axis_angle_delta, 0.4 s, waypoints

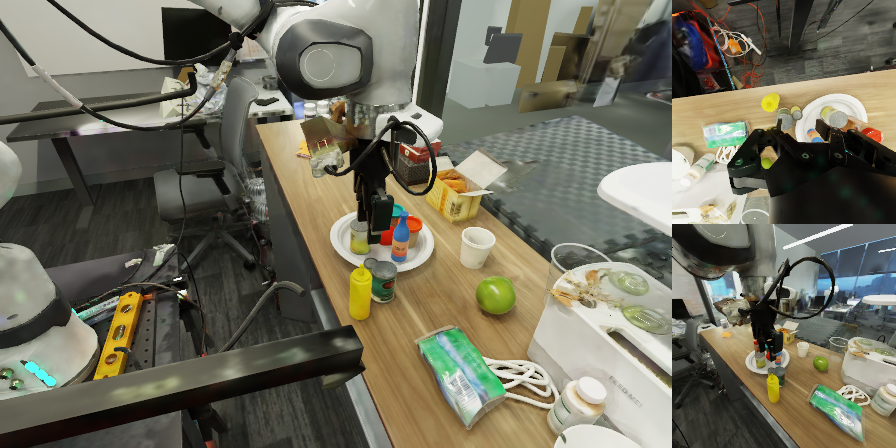R 563 -80 137, -3 -3 -100, 13 99 -3, 59. Camera 361 -532 505, 25 77 -59, 95 -31 0

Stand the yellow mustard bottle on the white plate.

position: -3.2 -5.5 -0.4; rotation: 0.39 -0.58 -0.71 3.0; gripper: 5.9
